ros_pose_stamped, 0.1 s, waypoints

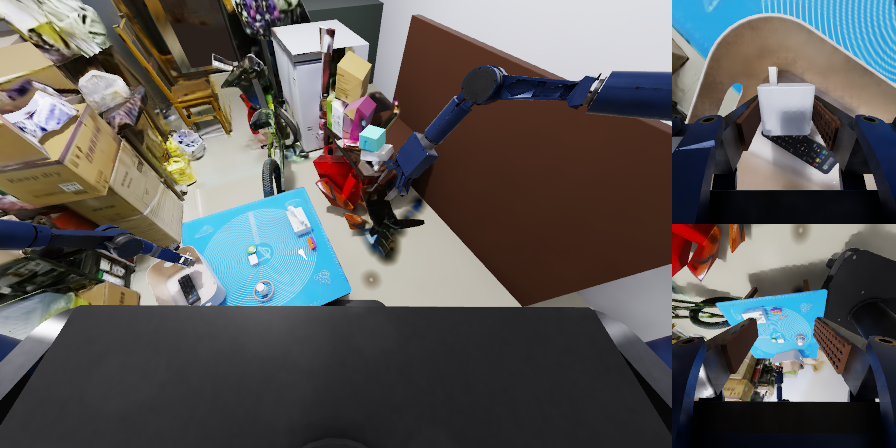R 480 -155 441, -1 39 -92, -96 -25 -9, 58. L 379 629 94, 17 -5 -98, -30 -95 -1, 47. Base. Camera 22 1 947, 54 0 -84, 0 -100 1
right_pose: {position: {x: 0.4799, y: -0.1551, z: 0.4411}, orientation: {x: -0.781, y: 0.591, z: 0.126, w: 0.157}}
right_gripper: {position: 0.0579}
left_pose: {position: {x: 0.3787, y: 0.6287, z: 0.0935}, orientation: {x: 0.985, y: -0.150, z: 0.089, w: 0.011}}
left_gripper: {position: 0.0475}
base: {forward: 0.0000, left: 0.0000, turn_left: 0.000}

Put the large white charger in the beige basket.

right_pose: {position: {x: 0.4803, y: -0.1556, z: 0.4415}, orientation: {x: -0.781, y: 0.592, z: 0.126, w: 0.156}}
right_gripper: {position: 0.0588}
left_pose: {position: {x: 0.3731, y: 0.6334, z: 0.0732}, orientation: {x: 0.985, y: -0.149, z: 0.087, w: 0.014}}
left_gripper: {position: 0.0032}
base: {forward: 0.0000, left: 0.0000, turn_left: -0.001}
